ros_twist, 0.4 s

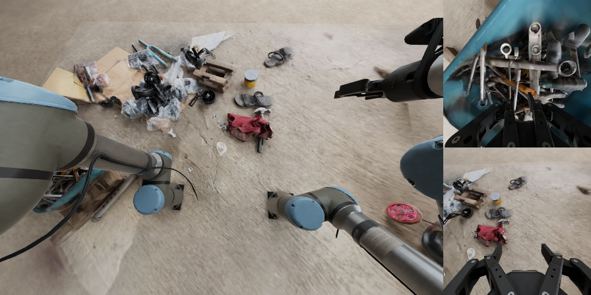R 370 -369 432, 49 0 -87, 0 -100 0, 87. L 78 793 182, 0 0 -100, 98 18 0, 31. Camera 74 -1 760, 30 5 -95, 7 -100 -3

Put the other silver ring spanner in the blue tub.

right_twist: {linear: {x: 0.000, y: 0.000, z: 0.000}, angular: {x: 0.00, y: 0.00, z: 0.00}}
right_gripper: {position: 0.087}
left_twist: {linear: {x: 0.000, y: -0.002, z: 0.123}, angular: {x: 0.00, y: 0.00, z: 0.00}}
left_gripper: {position: 0.036}
